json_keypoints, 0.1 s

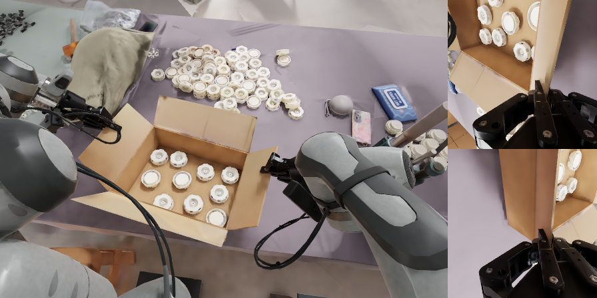R 386 -5 219, 22 61 -76, 26 72 65, 4. L 477 476 210, 0 -66 -75, 0 75 -66, 4. Camera 127 85 848, 45 5 -89, 12 -99 0
{"right": {"points": [359.5, -77.6, 310.1, 382.8, -13.3, 210.8, 389.1, 4.0, 226.4]}, "left": {"points": [477.3, 555.0, 300.9, 477.2, 485.3, 202.4, 477.3, 467.0, 218.3]}}

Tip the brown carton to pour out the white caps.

{"right": {"points": [397.0, -92.0, 319.4, 406.8, -16.4, 226.1, 413.4, -3.1, 239.8]}, "left": {"points": [486.4, 572.7, 311.3, 476.7, 495.6, 219.2, 479.7, 481.4, 233.0]}}
